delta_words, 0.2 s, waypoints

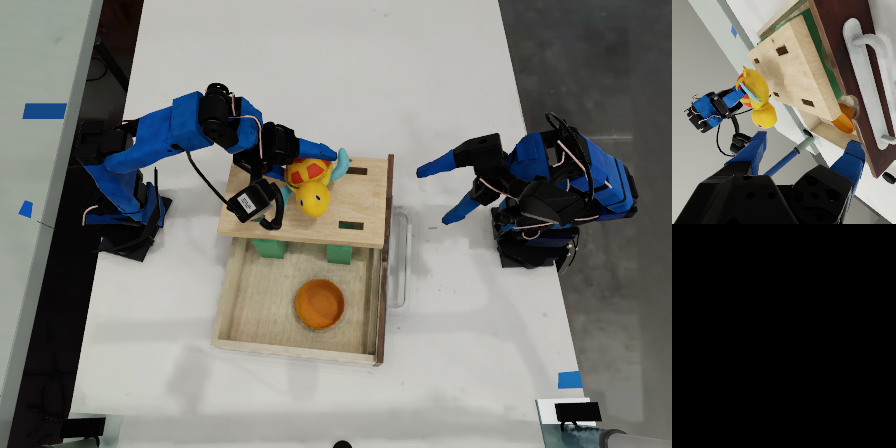R 114 448 241, -90 44 3, 37 78 -50, 67. L -55 487 284, 47 88 3, -88 47 -10, 64. Camera 635, -1 92 39, 100 1 0

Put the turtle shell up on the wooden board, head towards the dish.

R right 1 up 2 near 3 open 1 L left 2 down 10 away 1 tipleft 2 close 19
